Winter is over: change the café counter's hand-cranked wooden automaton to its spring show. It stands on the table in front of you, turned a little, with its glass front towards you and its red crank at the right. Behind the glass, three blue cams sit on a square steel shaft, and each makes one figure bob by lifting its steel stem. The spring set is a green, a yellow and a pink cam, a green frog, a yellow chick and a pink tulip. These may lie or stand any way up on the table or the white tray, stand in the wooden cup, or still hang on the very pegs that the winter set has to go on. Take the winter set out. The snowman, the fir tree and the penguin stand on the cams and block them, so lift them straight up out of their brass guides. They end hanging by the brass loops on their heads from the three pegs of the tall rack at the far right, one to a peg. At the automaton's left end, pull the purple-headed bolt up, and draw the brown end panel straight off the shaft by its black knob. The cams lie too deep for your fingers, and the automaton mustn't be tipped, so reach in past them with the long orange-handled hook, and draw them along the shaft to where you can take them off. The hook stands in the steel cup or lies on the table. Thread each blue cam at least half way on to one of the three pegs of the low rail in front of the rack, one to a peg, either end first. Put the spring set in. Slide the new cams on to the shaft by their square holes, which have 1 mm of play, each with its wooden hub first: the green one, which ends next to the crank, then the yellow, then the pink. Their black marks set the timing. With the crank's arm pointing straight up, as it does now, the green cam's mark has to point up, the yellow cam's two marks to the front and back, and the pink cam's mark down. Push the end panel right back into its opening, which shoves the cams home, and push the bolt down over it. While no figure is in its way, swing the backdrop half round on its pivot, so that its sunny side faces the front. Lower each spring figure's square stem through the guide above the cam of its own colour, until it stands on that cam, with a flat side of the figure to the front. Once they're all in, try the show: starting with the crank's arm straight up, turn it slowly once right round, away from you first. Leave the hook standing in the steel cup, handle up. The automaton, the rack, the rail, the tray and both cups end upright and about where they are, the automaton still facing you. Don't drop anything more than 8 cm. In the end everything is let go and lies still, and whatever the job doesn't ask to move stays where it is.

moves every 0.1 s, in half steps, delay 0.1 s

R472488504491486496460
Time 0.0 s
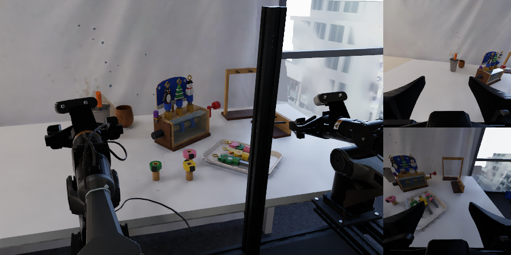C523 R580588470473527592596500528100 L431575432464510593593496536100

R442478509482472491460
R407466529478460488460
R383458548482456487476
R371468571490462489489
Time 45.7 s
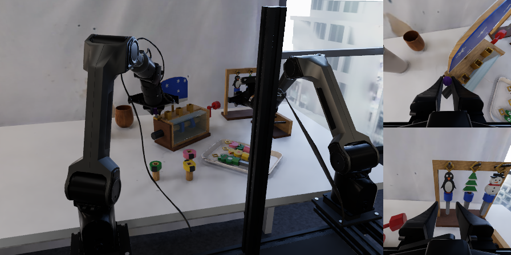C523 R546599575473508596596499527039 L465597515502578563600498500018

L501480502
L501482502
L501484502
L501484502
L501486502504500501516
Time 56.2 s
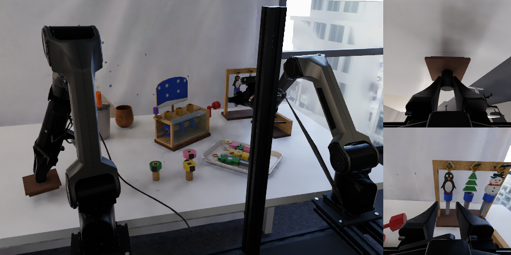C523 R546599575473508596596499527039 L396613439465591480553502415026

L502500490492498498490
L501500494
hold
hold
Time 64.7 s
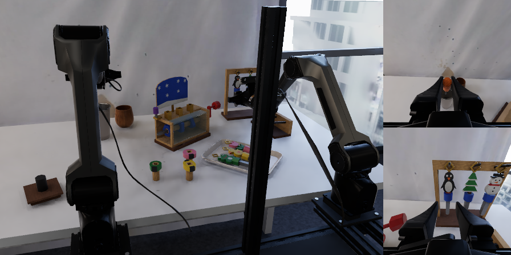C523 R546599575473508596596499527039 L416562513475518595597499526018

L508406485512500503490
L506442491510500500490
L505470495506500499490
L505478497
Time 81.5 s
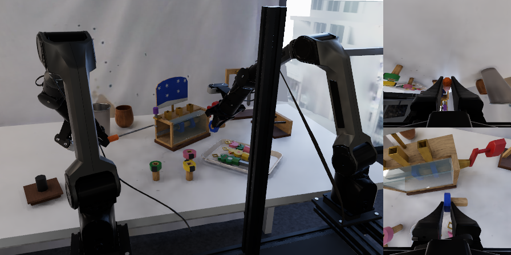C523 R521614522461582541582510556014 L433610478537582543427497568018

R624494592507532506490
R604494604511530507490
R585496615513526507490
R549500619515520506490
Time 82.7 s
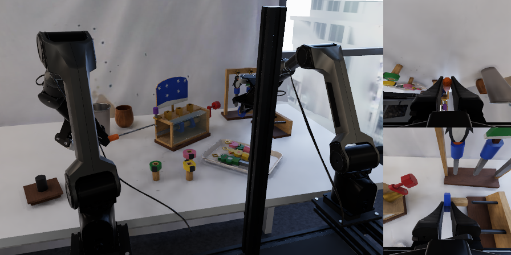C523 R549613558468575559592510537014 L433609478537582543427497568018

R505502503
R505502503
R505502503
R505502503
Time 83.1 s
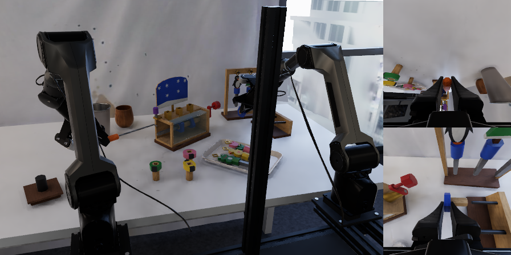C523 R549613558468575558592511537014 L433609478537582543427497568018

R503502503
hold
hold
hold
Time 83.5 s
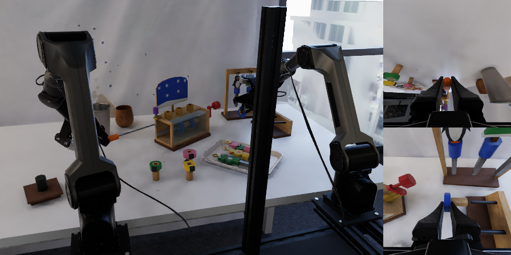C523 R549614558468575558593511536014 L433609478537582543427497568018

hold
R504502501 L505500505
R505502503 L512500511502500499490
R507504504 L515502516
R510504502 L514502518
R508502502 L511502521
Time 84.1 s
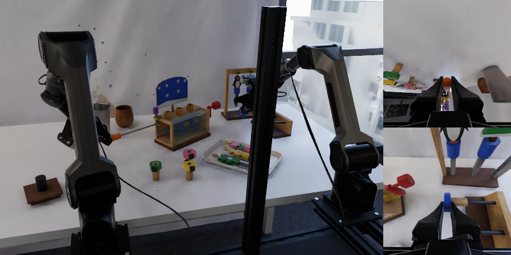C523 R550614559468574559593511536014 L435609479538582543428497569018

R504502501 L511504521
L514506526
L518506529
R502502499 L521506534
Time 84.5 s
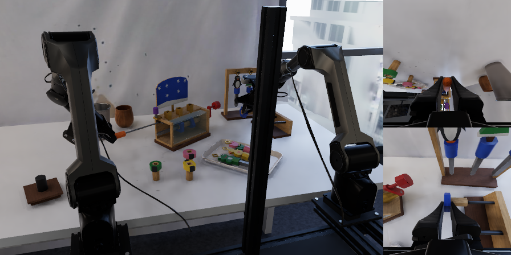C523 R551614559468574559593511536014 L438609482538582543429496570018

R506502501 L524506535
R508502502 L526508537
R510502502 L527508540
R508502502 L529508542
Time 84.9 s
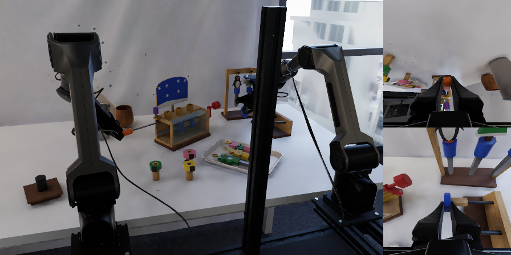C523 R552614560468574559593511536014 L443608487538582543428496570018

R506500501 L529508540
R506500501 L520508529
L515508524
L511508523
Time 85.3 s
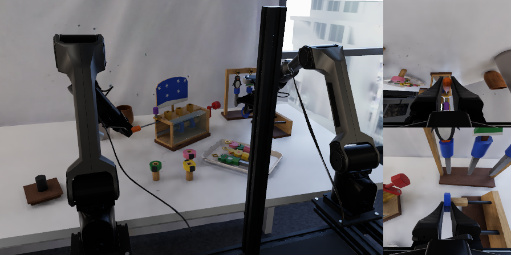C523 R553615560468574559593511536014 L449608493538581544428496569018

L509510521
L506510518
L504510515
L504510515
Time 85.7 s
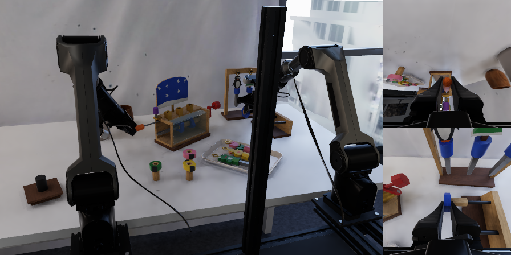C523 R553615560468574559593511536014 L452608495538581544428497569018

L506510516
L506510516
L501510513
L496510507
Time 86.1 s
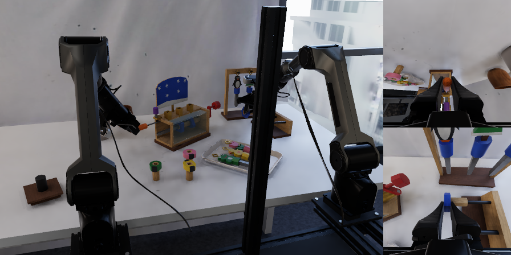C523 R553615560468574559592511536014 L454608497539581543428497569018

L493510504
L493508504
L493510504
L493510504
L495508503
L498504501
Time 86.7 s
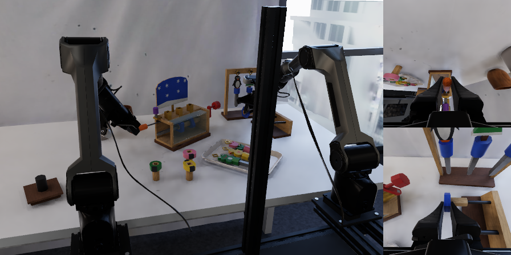C523 R553615560468574559593511536014 L453609498538582543427497569018

hold
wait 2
R502500500 L498506500
R505500503 L498512500
R509502504 L498518500500500498490
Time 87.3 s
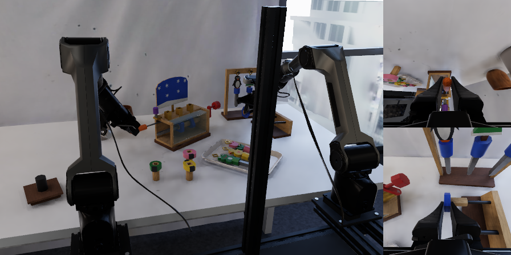C523 R553615560468574559592511536014 L453610498537582544427497568018

R511502505 L498522500
R513504505 L505524495
R513504505500500498490 L511526490
R517502506 L511524488
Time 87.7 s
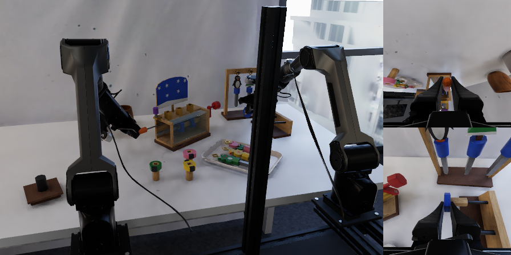C523 R555615561468574559593511536014 L453613498537582544427497568018

R519502507 L511522488
R524502510 L509518490
R526504511 L508514492
R526504511 L506510493
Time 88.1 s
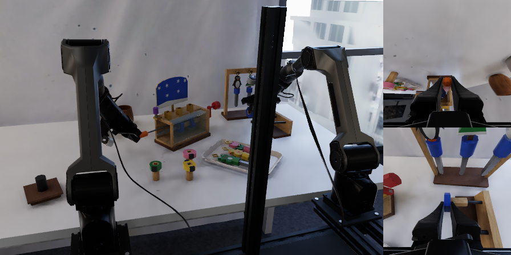C523 R558615562469575559593510536014 L454616497537582545427496568018

R526504511 L506506493
R521502507 L505504495
R515502506 L505504495
R508500502 L498504489
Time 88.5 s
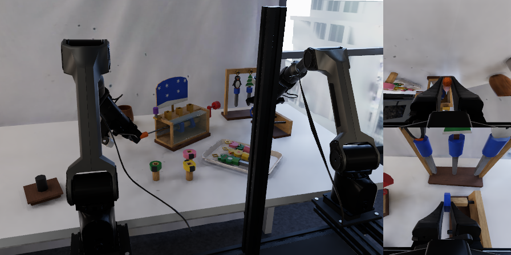C523 R563616564469574559593510536014 L454616497537582545427496568018

L493502486
L486502480
L482502473
R498500500500500500514 L474498465
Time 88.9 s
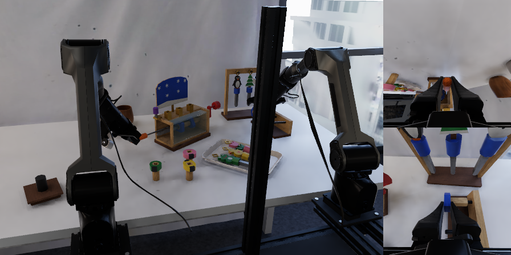C523 R563616564469575559593510536014 L453617496537582544426496568018

R498500500500500500514 L470494462
R505484489500500500511 L466492461
R512470476 L464492460
R500460449498498500500 L463494458
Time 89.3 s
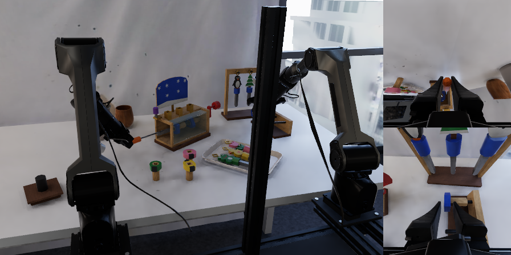C523 R564616563468575559593511536026 L448618490537582544427496568018

R487452427496494499500 L463494458
R449468407491490496500 L465494458
R417486393485486492500 L465492458
R394498386484484490500 L464492460
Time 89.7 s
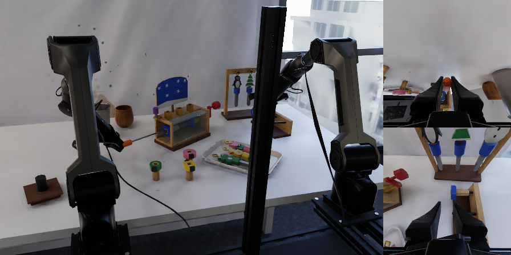C523 R561609553468576556592511538027 L441618484537582544427496568018

R386502384486482488500 L464492460
R384500393491484487500 L468494463
R383498399495484488500 L469494466
R380498409498486489500 L476496472
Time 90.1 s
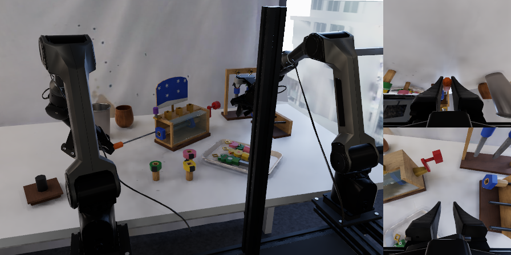C523 R541609534467582546588509547027 L435617479537581545426497567018

R379496413503486488500 L479496474
R378496417506486491500 L487496478
R378492419510484494500 L492494482
R375488422511482498500 L497494487
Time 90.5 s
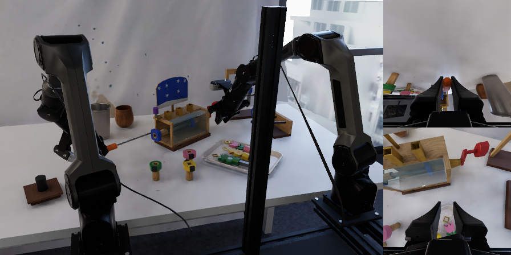C523 R521610519468585543584503555027 L432617476537581545426496567018

R370486425512482501500 L500496490
R368492426512482503500 L502496490
R370498425511482505500 L502496490
R372500425511480507500 L502496490
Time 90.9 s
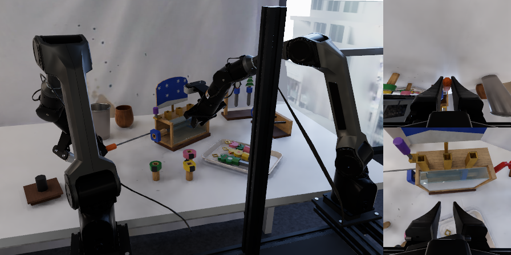C523 R499608506463582544577500564027 L431617476537581545426496567018

R370498425510480509500 L502496492
R378494452512484511500 L501498494
R385492474511488513500
R427494511510498511500
